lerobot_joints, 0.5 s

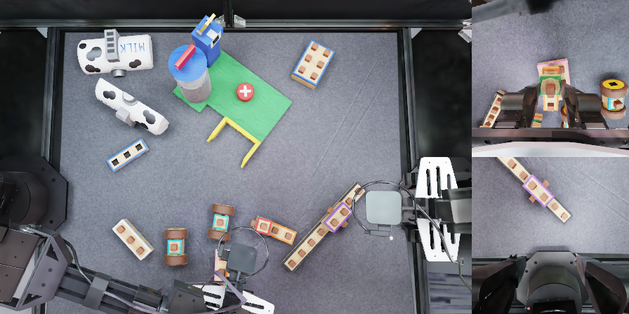R joints 5 -41 37 -1 89 5, -9 -306 207, 0 3 -100, 100 0 0, 53. L joints -23 33 -22 2 78 -100, -187 3 82, 1 -3 -100, 21 98 -2, 31. Camera 2 -9 844, 12 0 -99, 0 -100 0
{"right_j1.pos": 5.2, "right_j2.pos": -40.7, "right_j3.pos": 37.5, "right_j4.pos": -1.1, "right_j5.pos": 88.5, "right_j6.pos": 4.7, "right_grip.pos": 98, "left_j1.pos": -22.7, "left_j2.pos": 33.3, "left_j3.pos": -21.8, "left_j4.pos": 1.6, "left_j5.pos": 77.6, "left_j6.pos": -99.9, "left_grip.pos": 57}

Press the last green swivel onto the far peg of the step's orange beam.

{"right_j1.pos": 5.1, "right_j2.pos": -39.4, "right_j3.pos": 38.1, "right_j4.pos": -1.4, "right_j5.pos": 88.2, "right_j6.pos": 4.9, "right_grip.pos": 100, "left_j1.pos": -22.8, "left_j2.pos": 33.8, "left_j3.pos": -20.7, "left_j4.pos": 1.6, "left_j5.pos": 76.1, "left_j6.pos": -100.2, "left_grip.pos": 0}
